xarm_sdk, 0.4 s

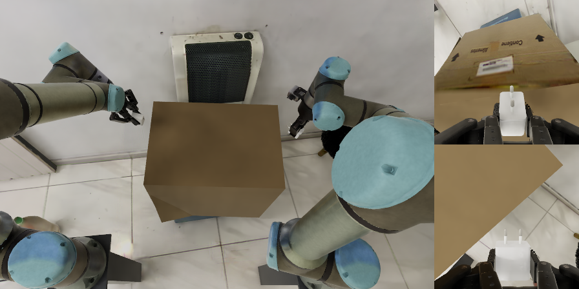R 460 -334 766, 0 0 -100, 73 -69 0, 42. L 488 257 756, -14 -56 -82, 97 -24 0, 30. Camera -50 14 1567, 48 -6 -88, 1 -100 7
right.set_servo_cartesian([459.7, -334.1, 766.0, -179.9, -0.2, 46.5])
right.set_gripper_position(410)
left.set_servo_cartesian([488.0, 256.9, 756.5, -179.8, 35.3, 76.4])
left.set_gripper_position(290)

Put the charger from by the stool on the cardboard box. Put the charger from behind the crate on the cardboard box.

right.set_servo_cartesian([442.4, -215.1, 759.0, -180.0, -0.3, 46.4])
right.set_gripper_position(24)
left.set_servo_cartesian([468.0, 144.3, 747.2, -179.8, 35.3, 76.4])
left.set_gripper_position(0)
